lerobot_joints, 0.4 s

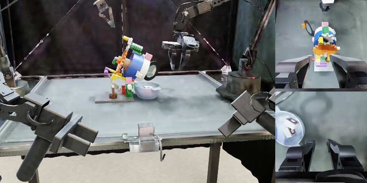R joints -15 -15 37 3 61 -109, 64 -194 133, -1 12 -99, 5 -99 -12, 23. L joints 16 -9 -1 -10 71 17, 84 74 304, -1 -49 -87, -100 2 1, 34. Camera -1022 106 369, 95 -11 -30, -12 -99 0
{"right_j1.pos": -15.2, "right_j2.pos": -14.8, "right_j3.pos": 36.7, "right_j4.pos": 3.4, "right_j5.pos": 61.2, "right_j6.pos": -109.1, "right_grip.pos": 38, "left_j1.pos": 16.3, "left_j2.pos": -8.6, "left_j3.pos": -0.7, "left_j4.pos": -9.8, "left_j5.pos": 71.4, "left_j6.pos": 17.5, "left_grip.pos": 56}

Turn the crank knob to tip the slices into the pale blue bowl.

{"right_j1.pos": -15.2, "right_j2.pos": -14.8, "right_j3.pos": 36.7, "right_j4.pos": 3.4, "right_j5.pos": 61.2, "right_j6.pos": -109.1, "right_grip.pos": 39, "left_j1.pos": 16.4, "left_j2.pos": -8.2, "left_j3.pos": -1.3, "left_j4.pos": -10.0, "left_j5.pos": 71.6, "left_j6.pos": 17.5, "left_grip.pos": 56}
